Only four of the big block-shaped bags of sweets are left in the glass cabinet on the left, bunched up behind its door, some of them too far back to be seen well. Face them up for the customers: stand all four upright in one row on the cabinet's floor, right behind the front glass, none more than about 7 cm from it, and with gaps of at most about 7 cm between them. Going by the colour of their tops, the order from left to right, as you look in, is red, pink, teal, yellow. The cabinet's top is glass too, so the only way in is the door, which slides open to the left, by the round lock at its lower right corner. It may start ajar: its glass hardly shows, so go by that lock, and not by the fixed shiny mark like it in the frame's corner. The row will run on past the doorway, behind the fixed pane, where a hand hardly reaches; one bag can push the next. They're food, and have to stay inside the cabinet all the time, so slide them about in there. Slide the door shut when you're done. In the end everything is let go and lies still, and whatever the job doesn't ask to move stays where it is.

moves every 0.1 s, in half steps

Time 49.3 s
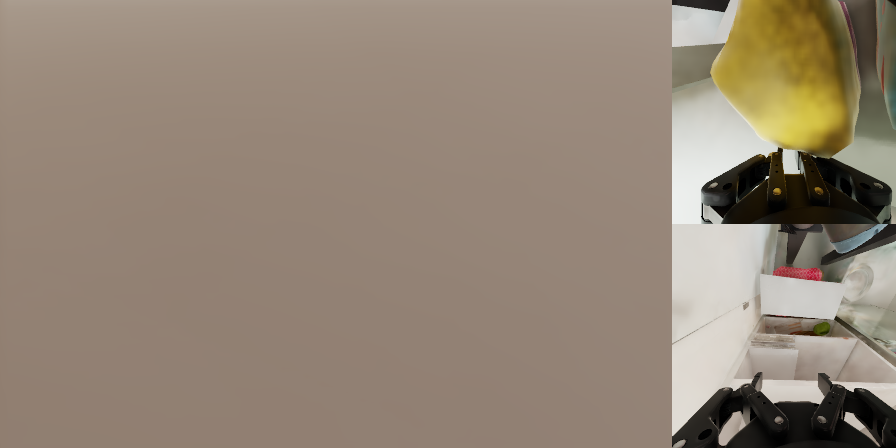C533 R373611378545586476546501589088 L536666477493564424572556541022

L474478515500502500506
L485458510500500500506
L495428503500500500517
L500404500499500498517
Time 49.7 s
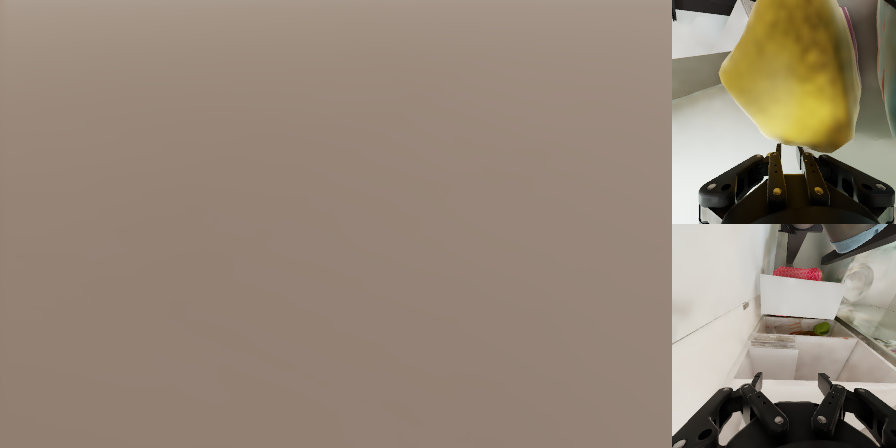C533 R373611378545586476546501589088 L533663478493564424572556540028

L505398497499500498518
L505402497499500498517
L504426498499500498509
L502448499500500500506
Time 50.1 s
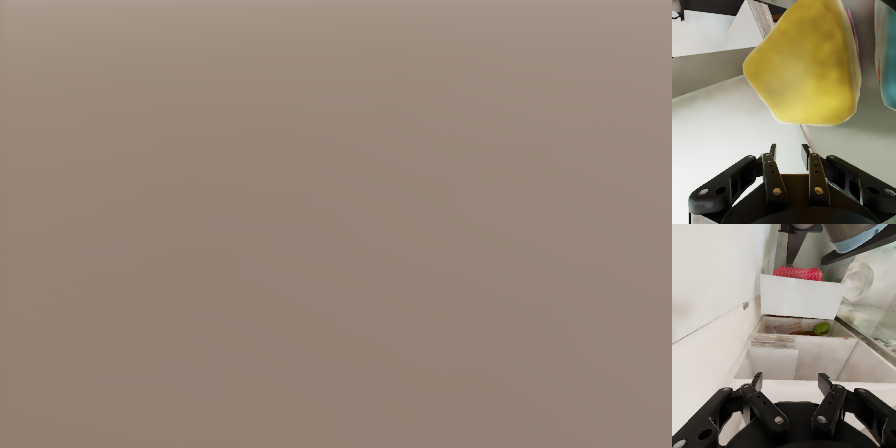C533 R373611378545586476546501589088 L534652478493564424572556540044

L502468499
L500480500
L500486500
L500490500
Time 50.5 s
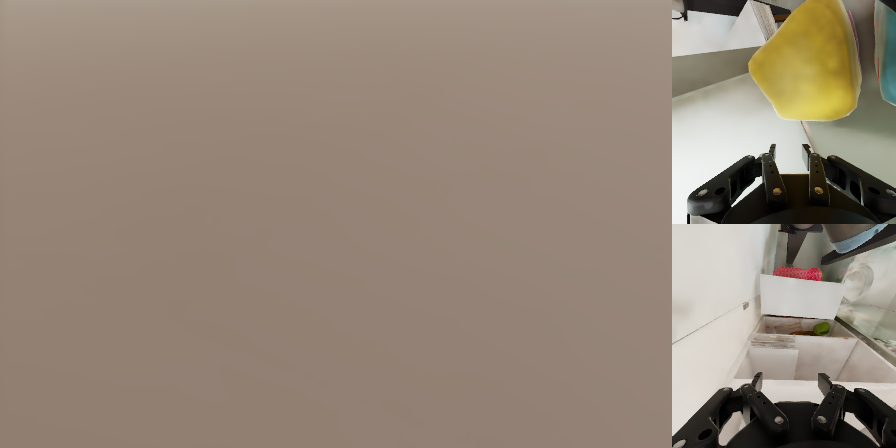C533 R373611378545586476546501589088 L534650478493564424572556540046

L500492500
L500494500
hold
hold
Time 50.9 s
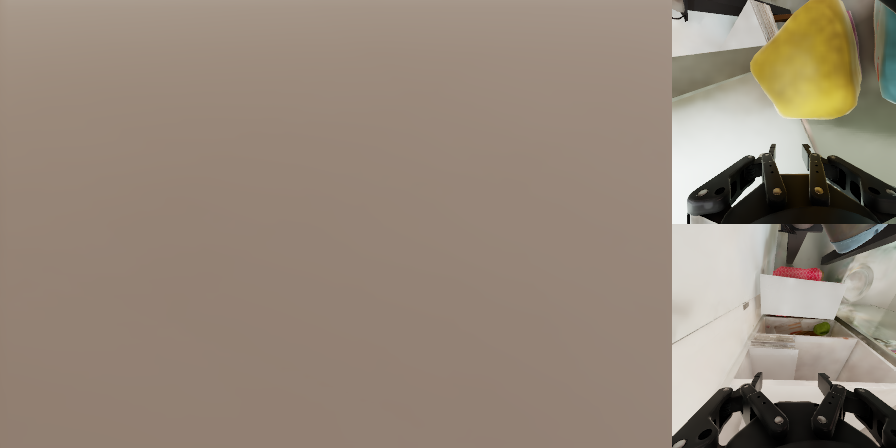C533 R373611378545586476546501589088 L534649478493564424572556540046

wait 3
L499502507501498497500
L499504530502496490500
L496506563503492483500
L491506606506488472500
